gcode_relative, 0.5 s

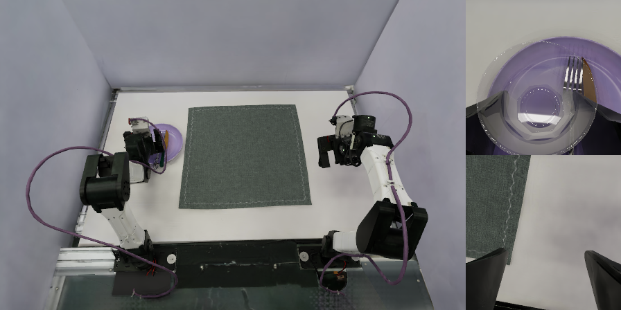R 302 -344 142, 48 10 -87, 20 -98 -1, 91. L 451 351 46, 93 10 -35, 10 -99 0, 76. Camera -156 27 953, 51 -2 -86, -2 -100 1

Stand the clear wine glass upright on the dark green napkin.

T2 G91 G1 X7.5 Y-45.1 Z31.2 A-0.1 B0.4 C-4.3 S44.8
